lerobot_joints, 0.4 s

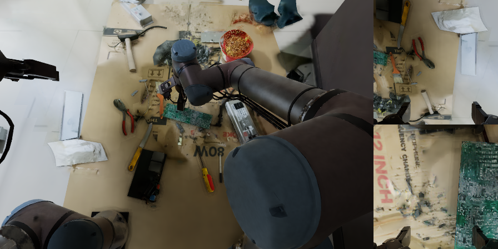R joints 110 -64 101 -129 -90 -57, 528 31 52, 4 2 -100, -98 22 -3, 88. L joints 73 -125 111 -101 -81 -14, 375 371 420, 46 2 -89, 0 100 2, 88. Camera 100 14 779, 39 1 -92, 1 -100 0
{"right_j1.pos": 110.2, "right_j2.pos": -63.9, "right_j3.pos": 100.6, "right_j4.pos": -128.8, "right_j5.pos": -89.9, "right_j6.pos": -56.7, "right_grip.pos": 100, "left_j1.pos": 73.0, "left_j2.pos": -125.3, "left_j3.pos": 110.9, "left_j4.pos": -101.4, "left_j5.pos": -81.0, "left_j6.pos": -14.4, "left_grip.pos": 100}

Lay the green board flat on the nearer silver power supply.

{"right_j1.pos": 110.9, "right_j2.pos": -69.5, "right_j3.pos": 109.8, "right_j4.pos": -129.9, "right_j5.pos": -90.3, "right_j6.pos": -51.5, "right_grip.pos": 100, "left_j1.pos": 73.0, "left_j2.pos": -125.3, "left_j3.pos": 110.9, "left_j4.pos": -101.4, "left_j5.pos": -81.0, "left_j6.pos": -14.4, "left_grip.pos": 100}
